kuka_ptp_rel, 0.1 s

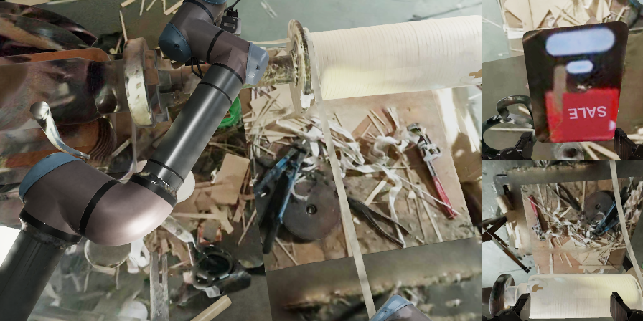R joints 44 -128 110 -94 -70 -41, 372 -463 442, 50 -1 -87, 2 100 0, 88. L joints 55 -14 14 -89 -78 -118, 847 35 23, 12 18 -98, -99 13 -9, 88. Camera 123 -5 1153, 34 -4 -94, -11 -99 0

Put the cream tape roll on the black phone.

; hold
